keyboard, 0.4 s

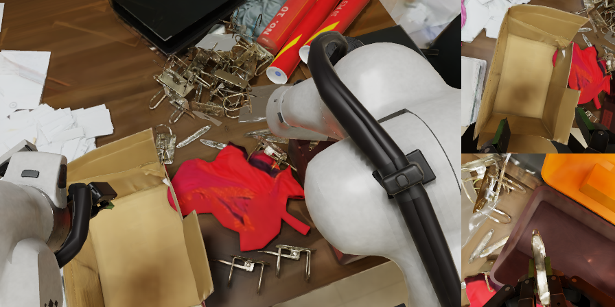R 226 893 533, 9 99 13, 83 0 -55, 15. L -236 668 221, 4 95 32, 74 -24 63, 88. Camera 1049, 0 89 46, 100 0 0

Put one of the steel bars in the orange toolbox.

R> d20 f51 s5 x14 L> x1
